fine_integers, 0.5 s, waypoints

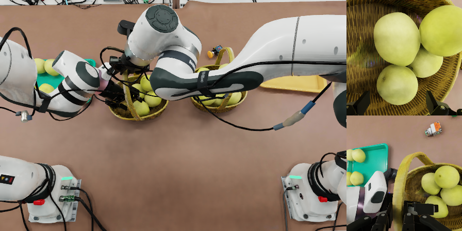R 363 199 278, 19 44 -88, 5 -90 -44, 20. L 319 197 77, -12 -57 -81, 17 -82 55, 88. Camera -53 20 938, 35 1 -94, -1 -100 -1
36291,19868,27758,-26711,-111,-2692,2036,31923,19730,7656,25283,1710,-2260,8842

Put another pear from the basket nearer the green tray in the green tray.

36099,19578,27149,-26854,-205,-2614,4,31634,17374,4132,25288,1694,-2374,8850
